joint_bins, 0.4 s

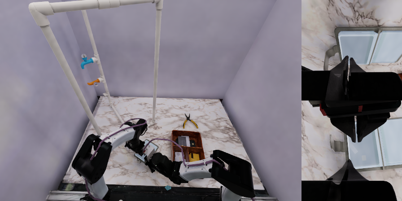R joints 68 104 42 30 13 6, 196 93 35, 52 69 -50, 80 -60 0, 0. L joints -29 99 64 -54 0 -87, 239 130 40, 0 0 -100, 84 -54 0, 0. Camera -85 68 834, 71 0 -71, 2 -100 1

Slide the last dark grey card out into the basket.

128 132 127 133 128 128 0 127 130 125 132 127 129 0
